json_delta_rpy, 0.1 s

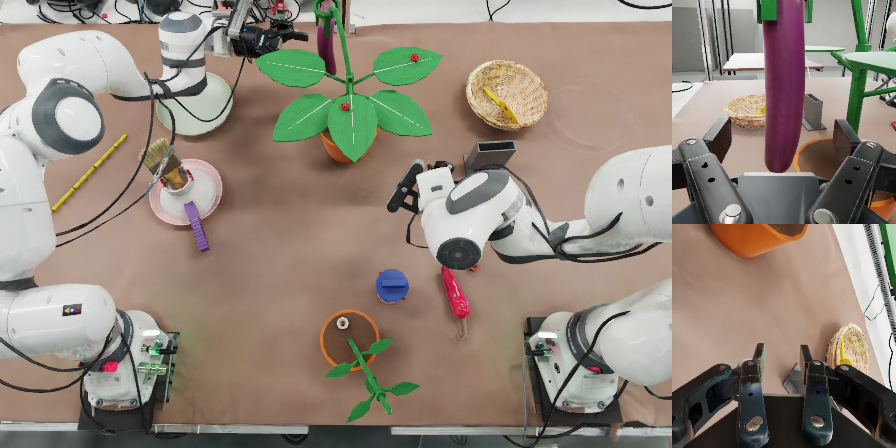R 365 -191 172, 76 -5 -65, 57 -45 69, 35. L 677 108 238, -17 -99 0, -99 17 0, 75. Camera -84 17 1053, 35 1 -94, 0 -100 -1

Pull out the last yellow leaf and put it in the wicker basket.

{"right": {"position": {"x": 0.2, "y": 13.0, "z": -0.3}, "rotation": {"roll": -1.3, "pitch": -2.5, "yaw": 1.4}, "grip": 0.40}}
